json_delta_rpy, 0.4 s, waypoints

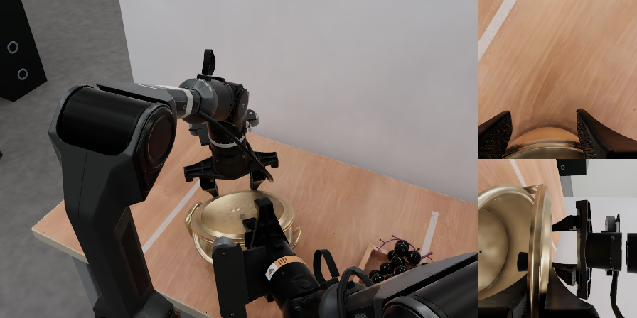R 207 104 116, 63 70 -33, 22 25 94, 7. L 309 192 67, 19 2 -98, 60 -79 10, 60. Camera -193 -101 651, 65 37 -66, 49 -87 0

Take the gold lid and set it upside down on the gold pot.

{"right": {"position": {"x": -0.2, "y": -0.5, "z": -0.9}, "rotation": {"roll": -0.5, "pitch": 0.0, "yaw": 0.4}, "grip": 0.36}, "left": {"position": {"x": -0.2, "y": 0.0, "z": -1.3}, "rotation": {"roll": 0.0, "pitch": 0.2, "yaw": 0.0}}}
